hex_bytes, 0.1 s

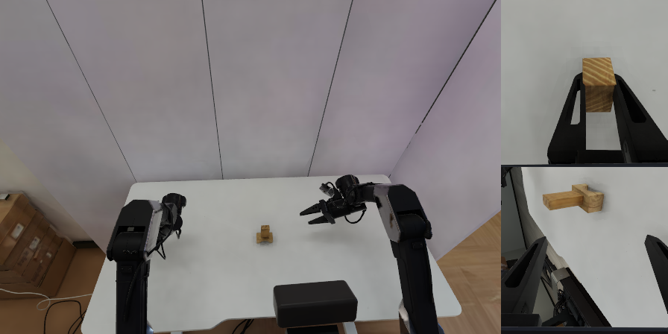R 209 789 506, -85 52 1, 52 85 12, 83. L -355 827 447, -63 77 13, 21 0 98, 24. Camera 892, 0 72 69, 100 0 0

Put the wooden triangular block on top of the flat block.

8008008008008008002577CB8267B67D07FF832FFF
